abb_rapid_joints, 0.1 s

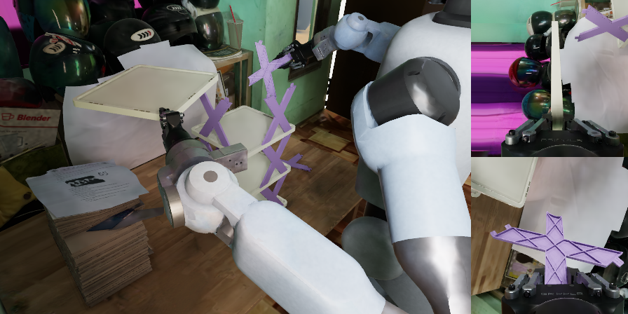R joints -28 28 3 121 -41 -25 -56, 590 -275 517, 87 4 -50, 47 29 83, 31. L joints 104 -53 -80 -129 24 -27 16, 416 337 589, 92 -39 0, 0 0 -100, 15. Camera -133 683 893, 58 -60 -55, -72 -70 0
T_ROB_R: MoveAbsJ [-27.6,27.5,2.8,121.4,-41.2,-24.9,-56.3], vmax, fine, tool0;
T_ROB_R: g_MoveTo 31.4;
T_ROB_L: MoveAbsJ [104.1,-53.3,-80.3,-129.3,24.2,-27.2,16.2], vmax, fine, tool0;
T_ROB_L: g_MoveTo 14.8;

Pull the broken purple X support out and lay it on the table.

T_ROB_R: MoveAbsJ [-31.7,26.7,3.9,123.6,-41.4,-31.3,-55.2], vmax, fine, tool0;
T_ROB_R: g_MoveTo 0.0;
T_ROB_L: g_MoveTo 0.0;
